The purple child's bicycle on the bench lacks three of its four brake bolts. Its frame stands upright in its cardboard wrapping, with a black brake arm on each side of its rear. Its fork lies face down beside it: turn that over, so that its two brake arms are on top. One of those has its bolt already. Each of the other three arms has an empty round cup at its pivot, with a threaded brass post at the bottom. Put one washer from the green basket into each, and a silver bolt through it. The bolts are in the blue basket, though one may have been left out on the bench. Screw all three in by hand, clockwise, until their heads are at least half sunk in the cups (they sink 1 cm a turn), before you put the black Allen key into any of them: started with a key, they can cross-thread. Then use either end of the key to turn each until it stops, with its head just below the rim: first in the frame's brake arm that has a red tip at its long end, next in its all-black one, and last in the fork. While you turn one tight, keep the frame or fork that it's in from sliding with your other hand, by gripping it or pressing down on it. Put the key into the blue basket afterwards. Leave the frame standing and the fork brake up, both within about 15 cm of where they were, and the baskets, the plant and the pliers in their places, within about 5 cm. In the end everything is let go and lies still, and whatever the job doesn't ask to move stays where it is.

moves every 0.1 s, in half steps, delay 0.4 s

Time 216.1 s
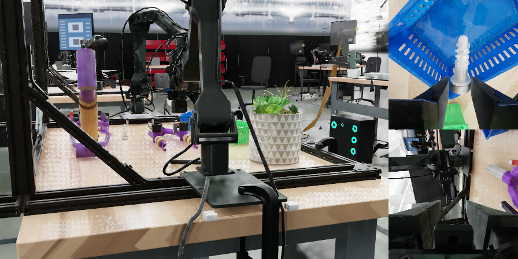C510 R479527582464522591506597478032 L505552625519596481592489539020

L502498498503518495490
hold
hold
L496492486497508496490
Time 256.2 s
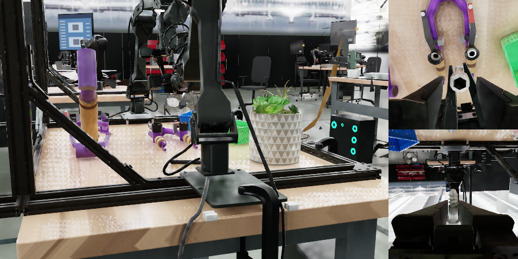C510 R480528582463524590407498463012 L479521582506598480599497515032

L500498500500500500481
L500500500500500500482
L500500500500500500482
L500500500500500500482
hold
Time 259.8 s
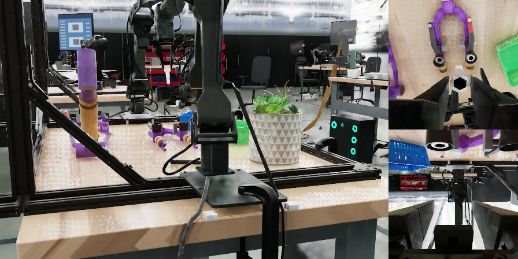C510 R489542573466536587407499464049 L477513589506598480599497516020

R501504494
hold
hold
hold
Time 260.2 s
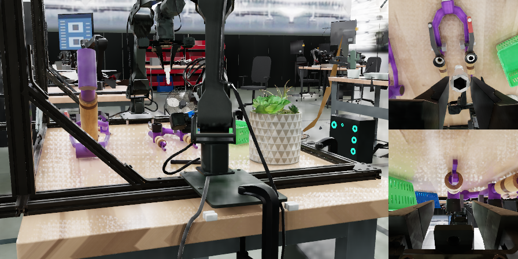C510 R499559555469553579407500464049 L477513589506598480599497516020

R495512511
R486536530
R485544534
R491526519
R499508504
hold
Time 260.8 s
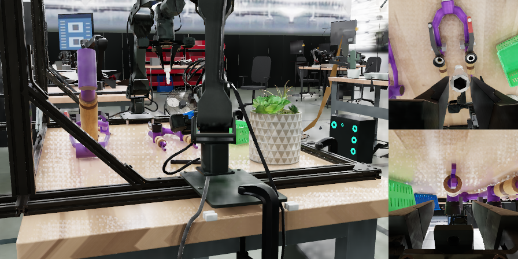C510 R498563557469553579407500463049 L477513589506598480599497516020

hold
hold
hold
R499500504
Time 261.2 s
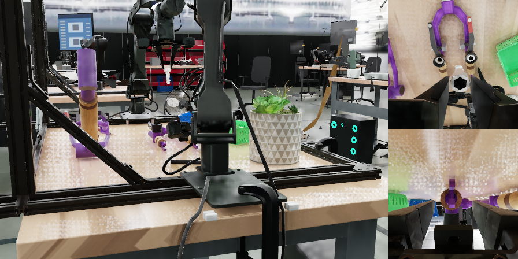C510 R497566560469553579407500464049 L477513589506598480599497516020

R499502506
R497504506
R497504506
R497504506
R497506506
R499502506
R500500502500500500460
R500500500500500500460
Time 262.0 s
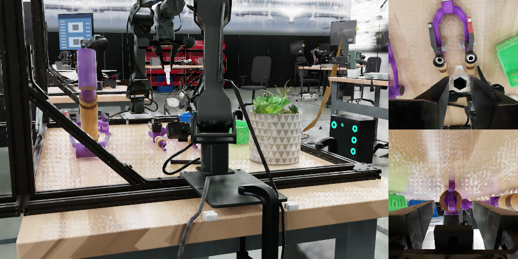C510 R496567561469553579407500463049 L477513589506598480599497516020

R500500500500500500463
R500500500500500500476
R500500500500500500476
R498500500500500500476
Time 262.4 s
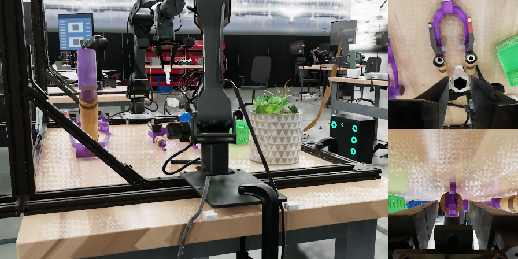C510 R496567562469553579407500464032 L477513589506598480599497516020

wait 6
L498510488504500501490
L495534460510500503490
L486568429517500506490
L476596410521500507490
L470608411523502505490
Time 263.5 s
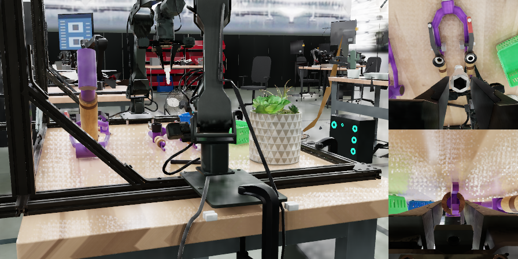C510 R496567562470553579407500464026 L477513589506598480599497515020

L466602428521502503490
L476570455512500502490
L490530483
L499504496
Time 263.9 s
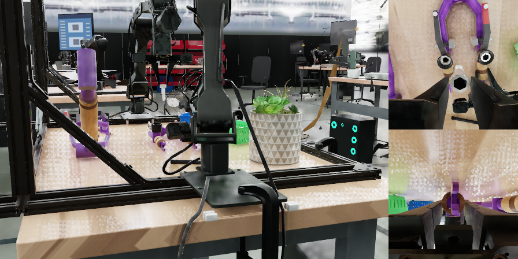C510 R496567562470553579407500464026 L473528575502600492599499514020

hold
hold
hold
hold
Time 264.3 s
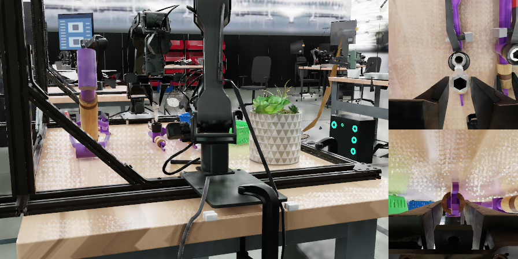C510 R496567562470553579407500464026 L469540568501600500599499514020

L500506502504500499490
L500508502
L500510502504500501490
L500510502505500503490
L500510502505500503490
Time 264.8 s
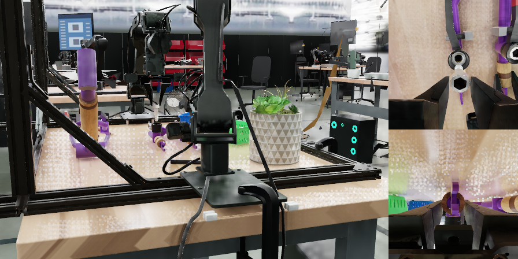C510 R496567562470553579407500464026 L469540568501600500599499514020

L500510502504500501490
L500510500504500501490
L502510500506500501490
L502506500
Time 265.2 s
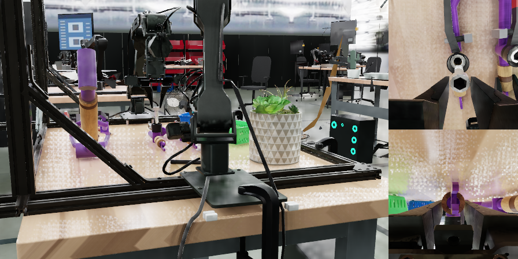C510 R496567562470553579407500464026 L469542568500600503599499514020

L500506500
L500510500
L502512500
L500508500
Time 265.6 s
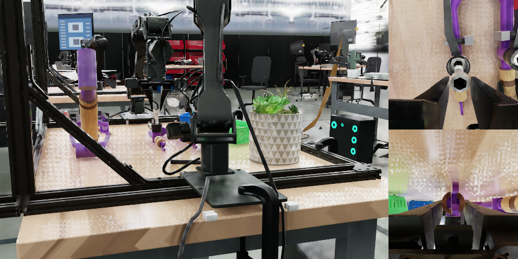C510 R496567562470553579407500464026 L469544568499600506599500514020

L500508500
L500508500
L500510500
L500508500
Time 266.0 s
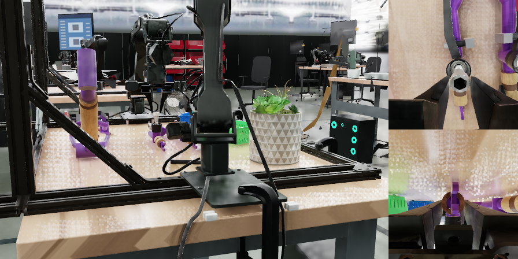C510 R496567562470553579407500464026 L469546568499600507599500514020

L500510500
L500510498
L500510500
L500510500
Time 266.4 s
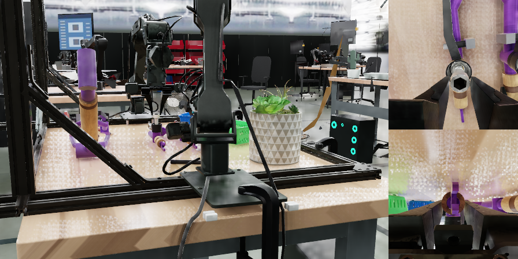C510 R496567562470553579407500464026 L469548568499600507599500514020

L502510500
L502510500
L500512500
L500510500
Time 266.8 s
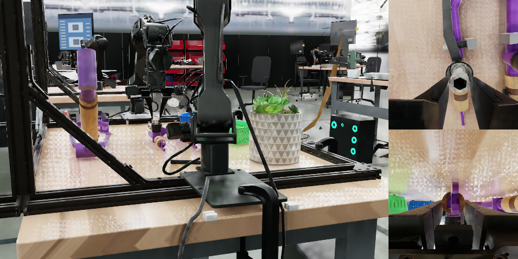C510 R496567562470553579407500464026 L469550568499600507599500514020

L500508500
L500508500
L500510500
L500508500
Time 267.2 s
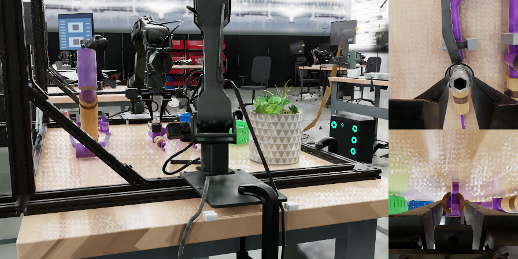C510 R496567562470553579407500464026 L469552568499600507599500514020

L500508502
L500500500
hold
hold
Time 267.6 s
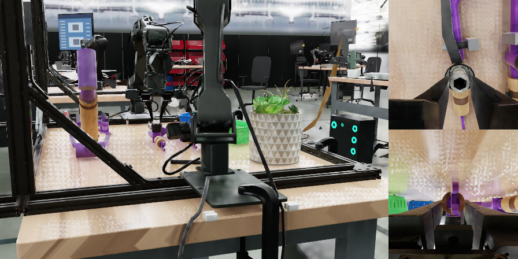C510 R496567562470553579407500464026 L469552568499600506599500514020

hold
hold
L500502500498546500507
L500502500498592502500
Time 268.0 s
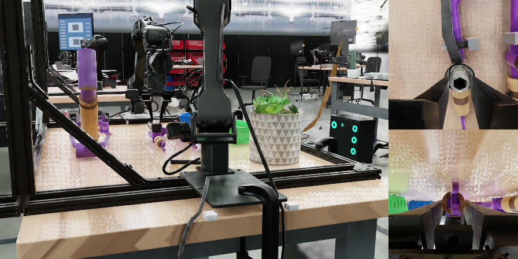C510 R496567562470553579407500464026 L469552568499600507599500514020

L500504502501616504500
L500504502501616504500
L498504500501616504500
L498504500501616504500
L500504500501616504500
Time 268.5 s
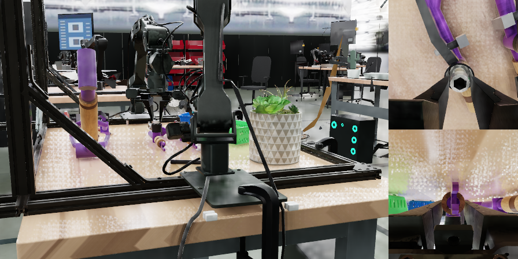C510 R496567562470553579407500464026 L470552568499600505593503465020

L498506502501616504500
L498504502501616504500
L496506503501616504500
L496504503501616504500
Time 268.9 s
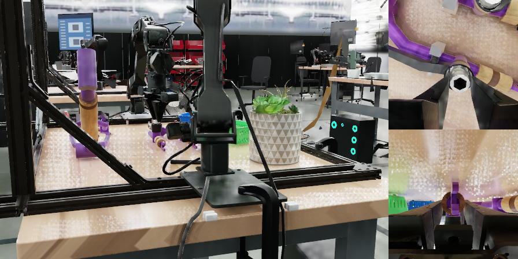C510 R496567562470553579407500464026 L471552568499600505549505413020

L498506502501616504500
L498504502501616504500
L498506502501616504500
L499504504503616504500
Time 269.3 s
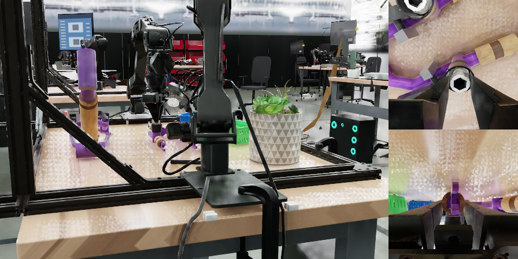C510 R496567562470553579407500464026 L471553567498600505471504404020

L499504504503616504500
L498504502501616504500
L500506502501616504500
L500504502501616504500
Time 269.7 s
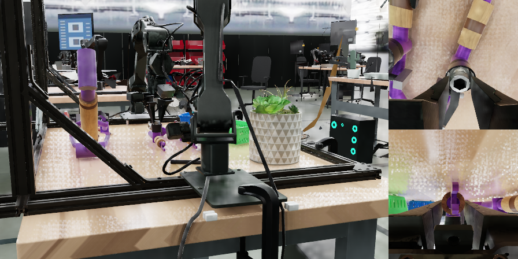C510 R496567562470553579407500464026 L471553566498600506411501455020

L499504504501616504500
L501504504501616504500
L501504504501616504500
L498504502501616504500
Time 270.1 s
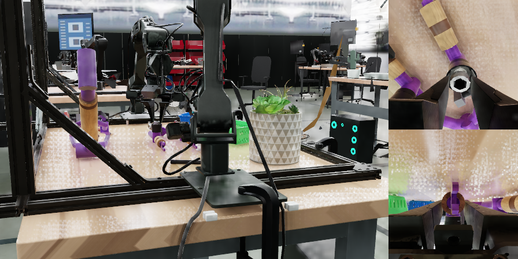C510 R496567562470553579407500464026 L470553566498600507406496533020

L498504502501616504500
L500504502501616504500
L500504502501616504500
L500502502500616502500
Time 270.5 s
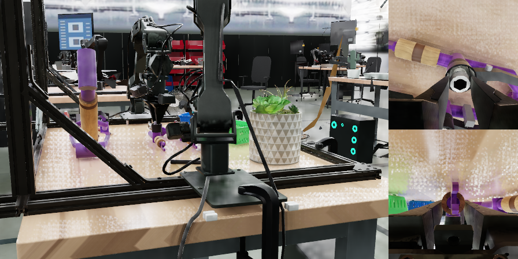C510 R496567562470553579407500464026 L469554566499600507459493591020

L500502502500616502500
L500504502501616504500
L500502500501616504500
L500502502500570502500
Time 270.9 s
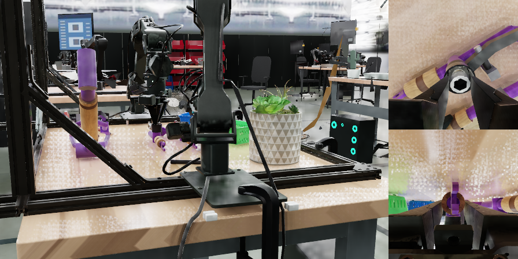C510 R496567562470553579407500464026 L469554567499600507546494589021

L500500502500524500500
hold
hold
hold
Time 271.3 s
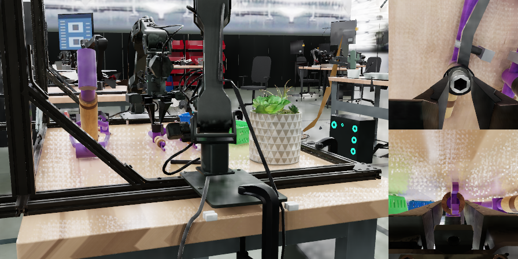C510 R496567562470553579407500464026 L469554568500600507594498535020

L500502500500500500514
L500500500500500500505
hold
hold
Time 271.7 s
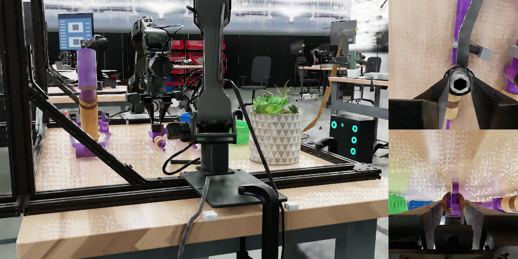C510 R496567562470553579407500464026 L469554568500600506593498537020

hold
hold
hold
L500500500502454500500
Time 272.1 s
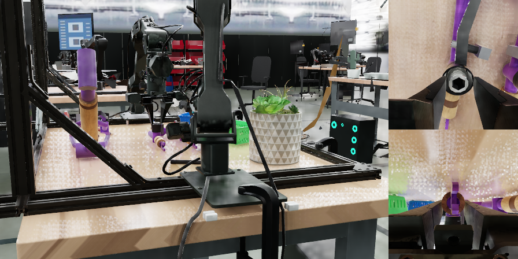C510 R496567562470553579407500464026 L469554568500600506593498537026

L500500500502410498500
L500500500499386496500
L498500500499388496500
L498502500500390498500
L500500498500388498500
L500500500502388498500
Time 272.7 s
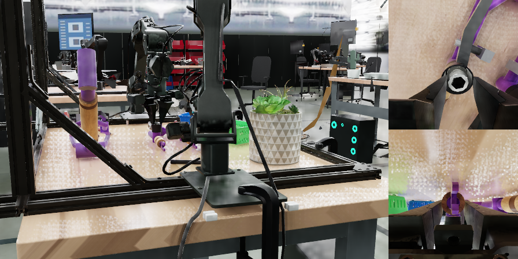C510 R496567562470553579407500464026 L469554568500600507564494576025

L502500498501388496500
L502500498499388496500
L502500498499388494500
L502504502501388496500
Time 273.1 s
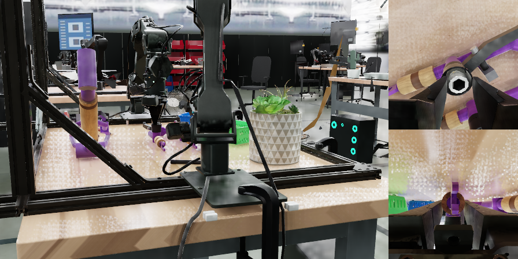C510 R496567562470553579407500464026 L468554568498600508503492600024

L502502502501388496500
L502502502502388498500
L502502502502386498500
L500502500501388496500
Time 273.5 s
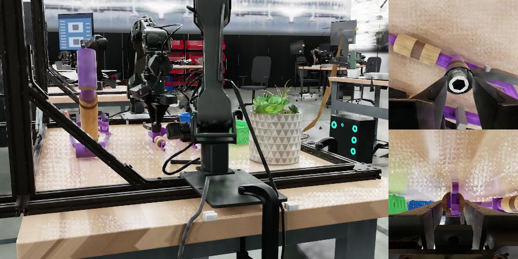C510 R496567562470553579407500464026 L469554566498600507432493573024

L500502502501386496500
L500502502502432498500
L500502502502476500500
L500500500500502500495
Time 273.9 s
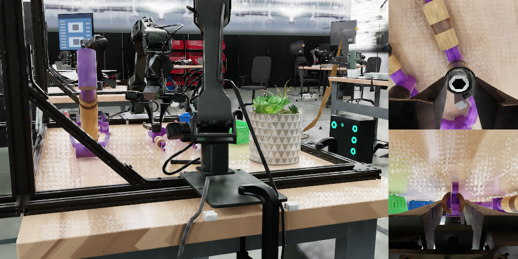C510 R496567562470553579407500464026 L470554566497600506400497504024

L500500500500500500495
L500502500500500500494
L502502500500500500494
L502502502500500500495
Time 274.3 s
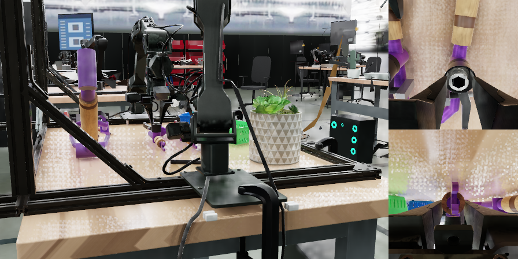C510 R496567562470553579407500464026 L470554566497600506406499466024

L502502502500500500495
L502502502500544502507
L502502502500588502500
L500502500500612502500
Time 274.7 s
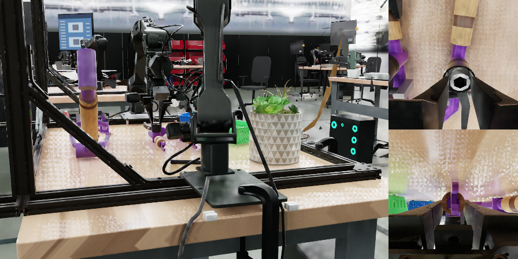C510 R496567562470553579407500464026 L470554566497600506406499466021

L500500500501612504500
L500500500501610504500
L500500500499610504500
L500502500499612504500
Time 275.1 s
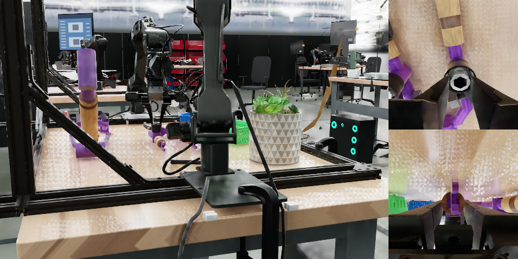C510 R496567562470553579407500464026 L470554566497600507400497504021

L500500500499612504500
L500500500500612502500
L500500500498610502500
L500500500499612504500
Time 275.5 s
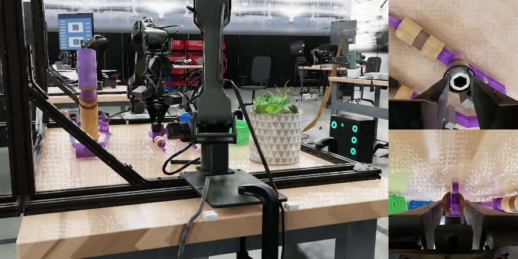C510 R496567562470553579407500464026 L469555567498600508431493572021

L500500500501612504500
L500500498501612504500
L500500500499612504500
L498502500499612504500
